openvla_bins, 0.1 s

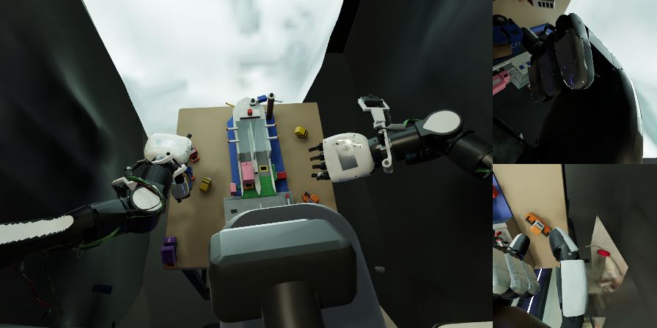R 205 20 732, 0 71 71, 100 -7 6, 27, tips 43 100 66, 46 47 72, 22 75 5, 35 74 -9, 46 75 -28. L -152 32 755, 53 37 76, -2 -90 44, 57, tips 37 -115 75, 39 -32 78, 22 -73 14, 35 -74 -2, 50 -73 -16. Camera 765, 1 -51 -86

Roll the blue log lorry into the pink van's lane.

128 128 128 128 128 128 85 128 128 128 128 128 128 128 128 128 128 128 128 128 128 128 128 137 130 125 125 126 37 128 128 128 128 128 128 128 128 128 128 128 128 128 128 128
